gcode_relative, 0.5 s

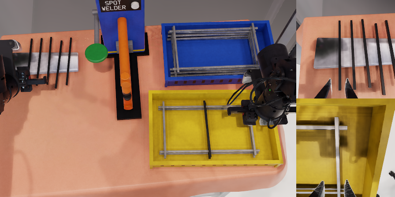R 280 -289 68, 0 1 -100, -7 -100 -1, 22. L 451 279 80, 70 -4 -71, -4 -100 1, 16. Camera 1 -3 868, 41 -4 -91, -8 -100 1

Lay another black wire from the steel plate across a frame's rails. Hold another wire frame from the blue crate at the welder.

T1 G91 G1 X81.6 Y-24.6 Z29.0 A0.2 B-0.4 C0.2 S21.8
T2 G91 G1 X0.0 Y0.0 Z0.0 A0.0 B0.0 C0.0 S15.4
